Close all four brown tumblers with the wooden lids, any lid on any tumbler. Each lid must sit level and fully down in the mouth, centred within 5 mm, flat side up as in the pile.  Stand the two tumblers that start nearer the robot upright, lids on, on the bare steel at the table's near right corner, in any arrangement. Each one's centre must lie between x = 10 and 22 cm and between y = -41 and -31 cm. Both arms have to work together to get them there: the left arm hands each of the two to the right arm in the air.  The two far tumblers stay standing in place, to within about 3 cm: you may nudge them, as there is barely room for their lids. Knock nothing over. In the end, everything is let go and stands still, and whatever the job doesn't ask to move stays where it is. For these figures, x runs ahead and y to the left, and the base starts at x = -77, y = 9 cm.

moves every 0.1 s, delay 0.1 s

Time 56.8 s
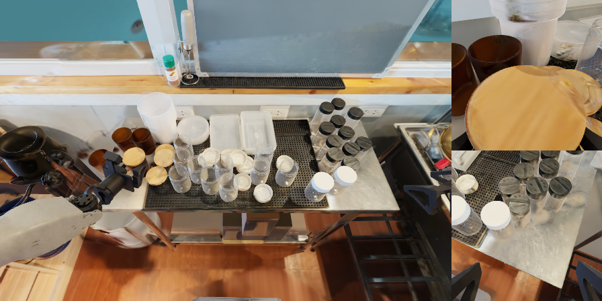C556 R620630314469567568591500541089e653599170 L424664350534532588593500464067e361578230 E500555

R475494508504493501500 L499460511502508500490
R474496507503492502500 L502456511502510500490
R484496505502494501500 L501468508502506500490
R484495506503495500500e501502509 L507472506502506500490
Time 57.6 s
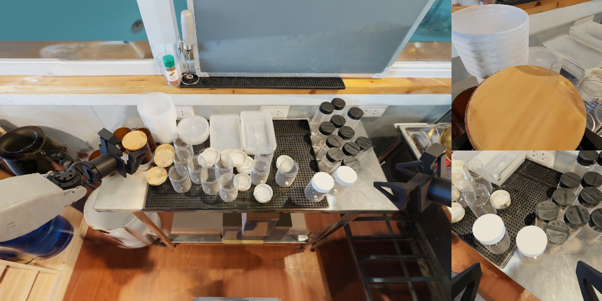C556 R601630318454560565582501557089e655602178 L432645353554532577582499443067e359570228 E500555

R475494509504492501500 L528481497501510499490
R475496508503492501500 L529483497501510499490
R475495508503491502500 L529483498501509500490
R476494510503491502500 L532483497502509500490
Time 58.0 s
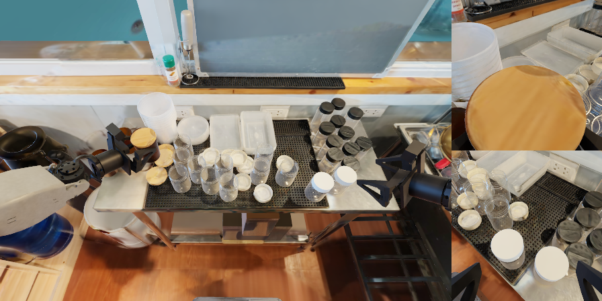C556 R590630321444556562575501567089e657601185 L441640351564532570574499433067e359570230 E500555

R476494510503492502500e502503522 L533483497502509499490
R475494509503491502500e500505521 L532485496501509499490
R476493510504492502500 L532486496501509499490e504508507
R476494510504492503500 L532485497501509500490e505509508
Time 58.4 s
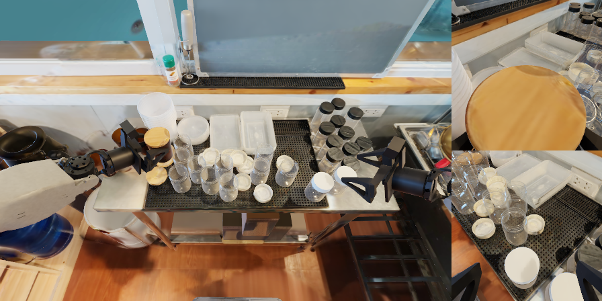C556 R580630323436552556566501575089e658602193 L453636349572532562566500424067e360572233 E500555

R475494509504491503500 L532489495501509499490
R476493510504491503500 L534498488499510500490
R477492511504492502500 L533495491499509500490
R476493511503492503500 L533491494500509499490
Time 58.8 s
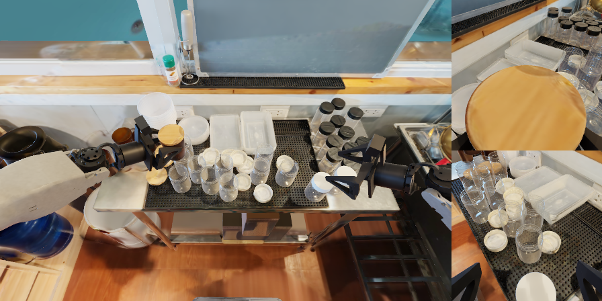C556 R569630326427547549556501583089e657605201 L464633347578532553556500417067e362575236 E500555

R475493511503491503500 L533488497501509499490
R475494511503492503500 L533488497501509499490
R475493511503492503500 L533488497501508499490
R474493510503492504500 L533489497502508499490
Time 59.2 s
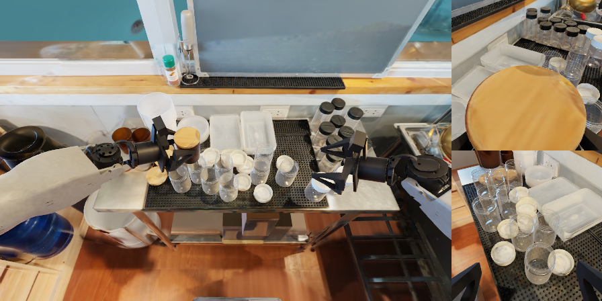C556 R559630328420544540545501589089e654610210 L476632344584532543546499411067e364578241 E500555

R474494510503492504500 L534491496502509499490
R474495510503492504500 L534492496501509499490
R474495510502492504500 L533493497500508500490e513515516
R474495510502492504500 L533493498501508500490e514516516
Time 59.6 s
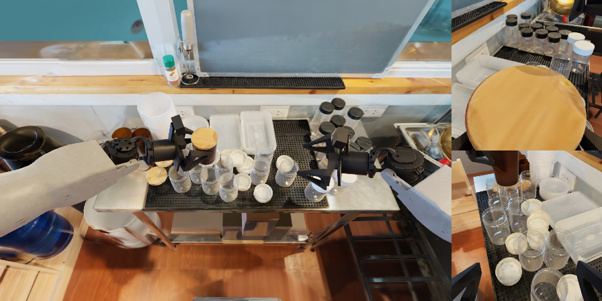C556 R548631331413538530533501594089e648617219 L490630342589532532534500406067e369583248 E500555

R474495509502493504500 L533495497501508499490
R474497509502493503500 L533501492499508499490
R474499507502494503500 L531498495500507499490
R483498506501496502500 L521495499501505499490
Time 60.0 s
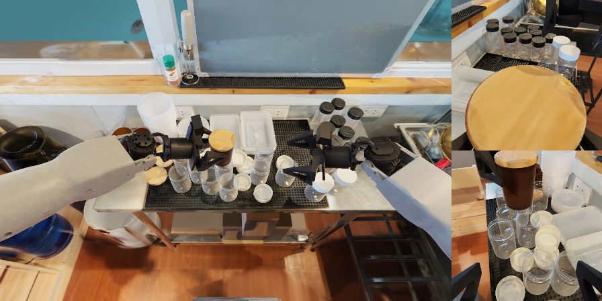C556 R539631333409535523524500597089e642621226 L500630339592532524526499403067e373588253 E500555

R486497505501497502500 L517493501501504499490
R487499504501497501500 L516494500501504500490
R487500504 L516496499501504500490
R487498503500498502500 L515495499501504499490
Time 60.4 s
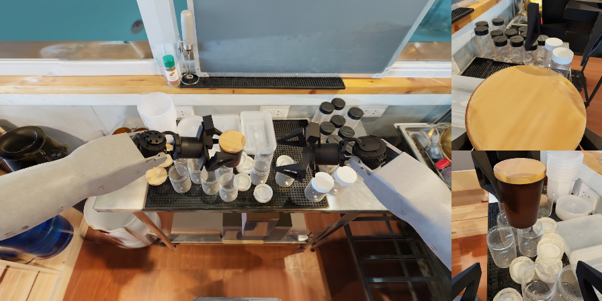C556 R534632335408533519521500598089e638624230 L506630339593532519521500402067e376591257 E500555

R492498501 L510495500
R495499502 L508496501
R494499501 L507496502
R493500501 L508496502
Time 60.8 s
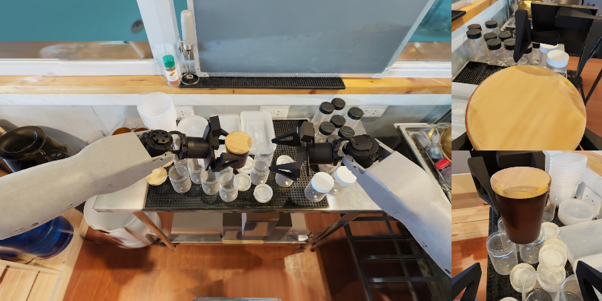C556 R531632335407531518519500598089e636626232 L510631338594531516517499402067e378592259 E500555

R493500502 L509495502
R492500502 L509495502
R495499501 L507495502
R497498501 L504495502
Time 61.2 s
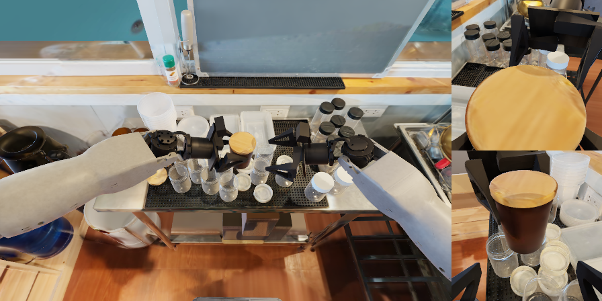C556 R528633335406531517518500598089e634627233 L513631338594531516517499401067e380593261 E500555

R499498501 L502495502
R499498501 L501496502
R500498501 L501495502
L501496502
L500496501
L500497500
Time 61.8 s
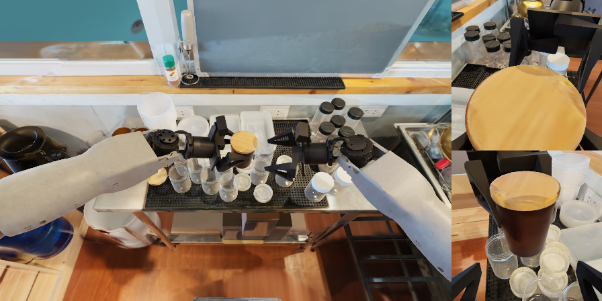C556 R528633336406531517518500598089e634627233 L513630338594531516517500401067e380593261 E500555

R499498500 L500497500
L500497501
L500497500
L500497500
R500498500 L500498501
R500498500 L499498501
R500498500 L500498500
R500498500 L500498499
R500498500
R500498500
R500498500
R500498500
R492501501
R483503502
R474505503500499500500
R473504503
R483500504
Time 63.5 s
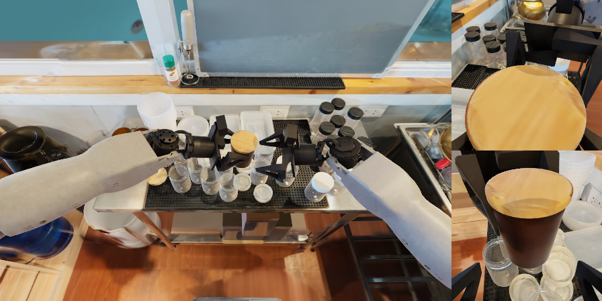C556 R521636336407532517518500598089e630630235 L513630339594531516517500402067e380593261 E500555

R487499504
R486502503
R486503503
R487501502
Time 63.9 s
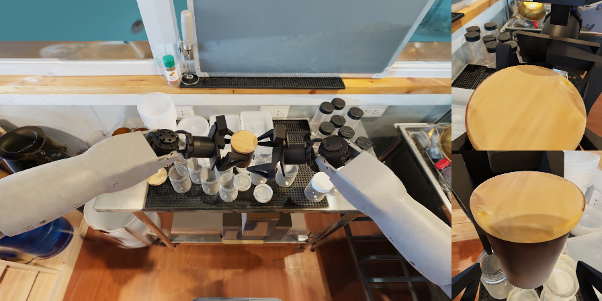C556 R515637338407531517518500598089e625632238 L513630339594531516517500402067e380593261 E500555

R490500502
R493500503
R494500502
R493500501
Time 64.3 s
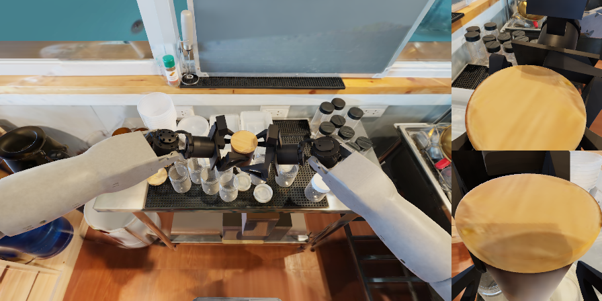C556 R511638338406531517518500598089e622633239 L513630339594531516517500402067e380593261 E500555

R492501502 L500498500
R494500502
R497499501 L500498500
R500498500 L500498500
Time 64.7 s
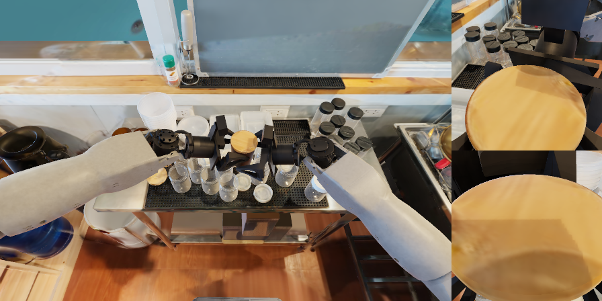C556 R509639338406531517518500598089e621634240 L513630339594531516517500402067e380593261 E500555

L500498500
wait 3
L500498501
L500498500
L500498500
R500498500 L500498500
L500498500
R500498500 L500498500
hold
R500498500500500500460 L500498500
R500498500500500500460 L500498500
R500498500500500500460 L500498500
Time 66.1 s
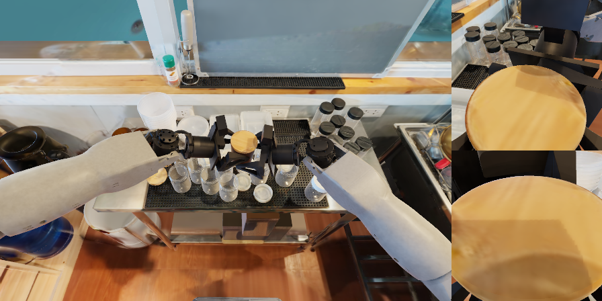C556 R509639339407531517518500598069e621634240 L513630339594531517517500402067e380593261 E500555

R500498500500500500460
R500498500500500500460
R500498500500500500460
R500498500
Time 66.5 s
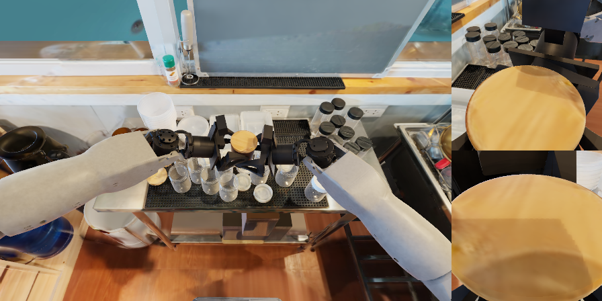C556 R509639339407531517518499598062e621634240 L513630339594531517517500402067e380593261 E500555

R500498500
R500498500
R500498500
R500498500
R500498500 L500498500
R500498500
R500498500 L500498500
R500498500
R500498500
R500498500
R500498500
R500498500
R500498500 L500498500500501501523
R500498500 L500498500500501501523
R500498500 L500497500500501500521
R500497501 L501498499
